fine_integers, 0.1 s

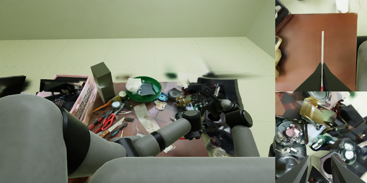R 512 -308 150, 64 15 -76, 61 -70 37, 33. L 367 -206 63, -14 -28 -95, -99 4 14, 2. Base. Camera 64 58 725, 69 0 -72, 0 -100 0
51239,-30801,14972,25819,11504,10281,3326,36699,-20642,6338,19834,-20262,1419,157,0,0,0

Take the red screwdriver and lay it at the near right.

51263,-30835,14995,25799,11483,10288,3438,35994,-21190,5053,19422,-21050,1119,0,0,0,-3
